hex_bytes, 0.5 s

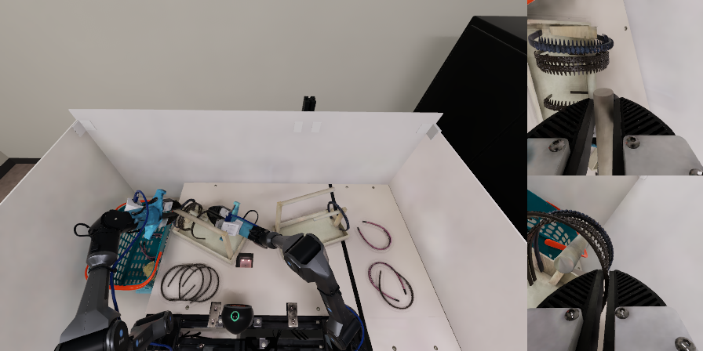R -210 782 451, -88 1 47, 36 -64 68, 5. L -309 680 397, 31 71 62, 32 -70 64, 17. Camera 923, 1 77 64, 100 -1 0

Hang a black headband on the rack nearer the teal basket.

7F37EE84E800800800FFF800800800800800800FFF
